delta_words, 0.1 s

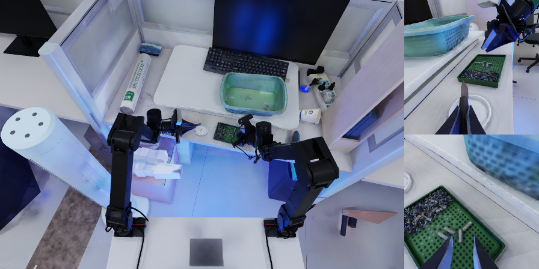R 190 880 544, -40 57 72, 87 -3 50, 23. L -26 881 569, 99 10 14, 13 7 -99, 11. Camera 873, 2 86 51, 100 -2 0

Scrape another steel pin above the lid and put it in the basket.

R left 4 down 8 near 2 ccw 2 close 1 L right 0 tipaway 0 close 11
